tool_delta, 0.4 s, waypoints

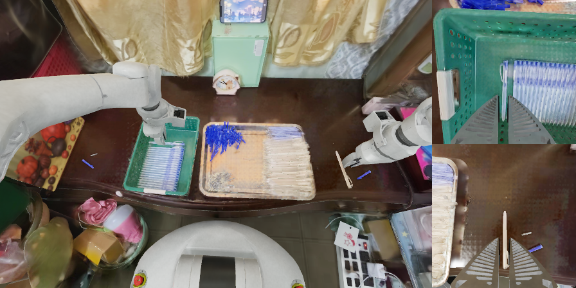R 439 675 269, 0 99 10, 100 0 7, 18. L -216 695 378, -11 99 5, -4 4 -100, 17. Camera 722, -2 89 46, 100 2 0

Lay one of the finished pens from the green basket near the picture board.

R500500500500500500501 L504501512500500502501
